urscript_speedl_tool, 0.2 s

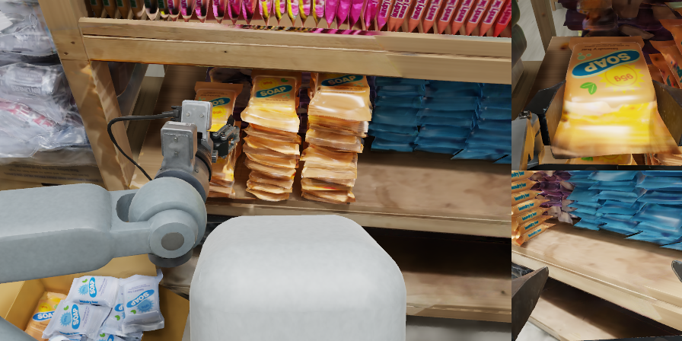R 465 685 452, -42 26 87, 90 2 43, 101. L -77 612 629, 10 33 94, 99 0 -11, 67. Camera 800, 0 77 64, 100 0 0

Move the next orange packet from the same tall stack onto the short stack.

speedl(in_tool([0.000, 0.000, 0.000, 0.00, 0.00, 0.00]), a=5) # right
rq_move(0) # right
speedl(in_tool([-0.093, -0.014, 0.035, -0.03, -0.03, 0.04]), a=5) # left
rq_move(130) # left
